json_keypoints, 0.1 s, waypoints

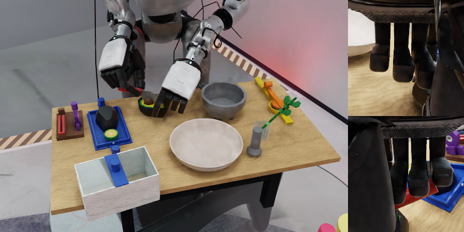R 39 -124 247, 37 47 -80, 80 -60 2, 17, tips 5 96 210, -9 159 198, -14 78 131, -32 79 122, -51 87 115. L 80 -67 202, -45 -52 -73, -75 66 0, 45, tips -54 -83 192, -71 -180 185, -50 -79 119, -66 -78 108, -83 -83 96. Camera 949 -281 874, -76 22 -62, 28 96 0
{"right": {"points": [-5.3, -180.0, 343.0, 23.9, -112.6, 246.3, 53.4, -134.5, 246.9], "thumb": [4.9, 96.0, 210.0], "index": [-9.4, 158.6, 198.4], "middle": [-14.3, 78.3, 130.8], "ring": [-31.7, 79.4, 121.8], "little": [-51.5, 87.1, 115.3]}, "left": {"points": [133.8, -4.1, 289.3, 55.5, -45.4, 202.0, 104.4, -87.9, 202.3], "thumb": [-53.9, -82.8, 192.0], "index": [-71.0, -179.9, 184.9], "middle": [-49.7, -79.3, 119.1], "ring": [-65.6, -78.4, 108.0], "little": [-83.2, -83.2, 95.7]}}

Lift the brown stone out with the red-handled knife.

{"right": {"points": [-5.4, -180.2, 341.9, 28.4, -117.4, 244.8, 44.6, -129.1, 245.0], "thumb": [5.0, 95.1, 209.8], "index": [-9.4, 158.4, 198.4]}, "left": {"points": [150.0, -19.8, 288.9, 71.6, -53.7, 201.6, 99.5, -88.9, 201.8], "index": [-71.0, -179.2, 184.9]}}
